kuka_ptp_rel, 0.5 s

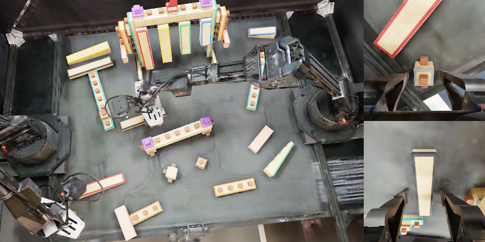R joints -8 44 -25 6 56 -25, 61 120 25, -6 27 -96, -97 -24 -1, 52. L joints -64 3 46 -4 43 -118, -244 371 24, 0 1 -100, -56 -83 -1, 52. Camera -273 25 910, 32 -2 -95, -11 -99 -1

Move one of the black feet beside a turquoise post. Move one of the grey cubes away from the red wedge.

R: PTP_REL {A1 -0.02, A2 -0.02, A3 0.07, A4 0.02, A5 -0.11, A6 -0.13}
R: GRIP(39.3)
L: PTP_REL {A1 0.00, A2 -0.17, A3 0.18, A4 0.34, A5 -0.05, A6 -0.61}
L: GRIP(39.1)
